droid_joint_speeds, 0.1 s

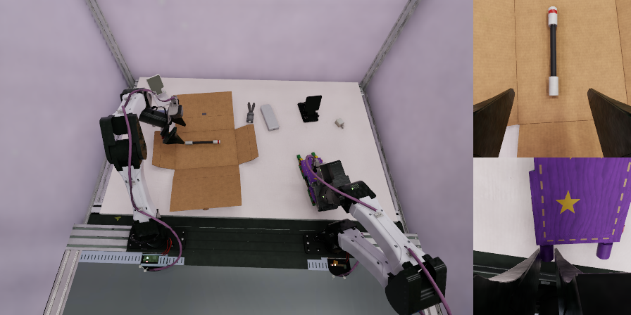R joints 19 44 27 -53 3 6, 129 -268 41, 35 7 -93, 21 -98 1, 14. L joints 10 124 98 -74 57 103, 404 258 84, 6 -84 -54, -100 -6 -2, 85. Camera -187 29 930, 49 1 -87, 3 -100 0

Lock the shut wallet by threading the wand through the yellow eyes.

[0.01, 0.03, 0.00, 0.01, 0.00, 0.01, 1.00, 0.00, 0.01, 0.00, -0.02, 0.01, 0.02, 0.01]
